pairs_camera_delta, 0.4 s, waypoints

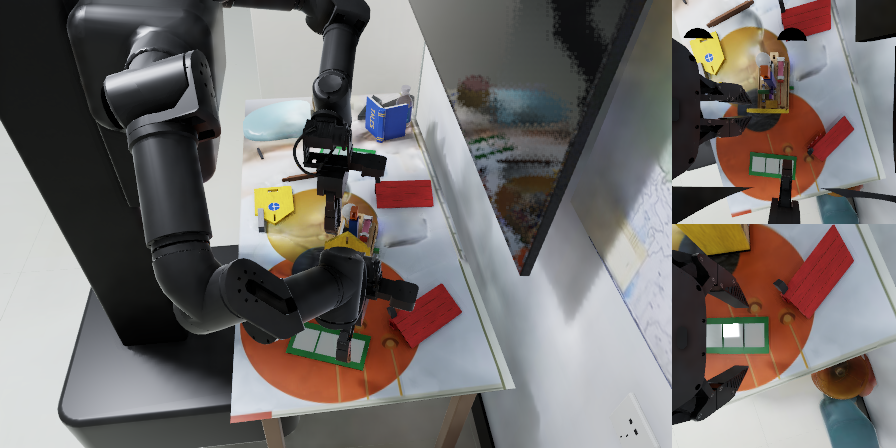R 33 260 1137, -1 70 71, -27 69 -68, 108. L -7 4 1206, -1 70 71, -20 70 -69, 23. Camera 1032, 0 -70 -71

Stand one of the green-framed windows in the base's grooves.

R: position x=+3 y=+31 z=+36 rotation rx=-0.5 ry=-0.3 rz=-0.4 grip=-1 | L: position x=+0 y=+0 z=+0 rotation rx=+0.0 ry=+0.1 rz=+0.0 grip=+1
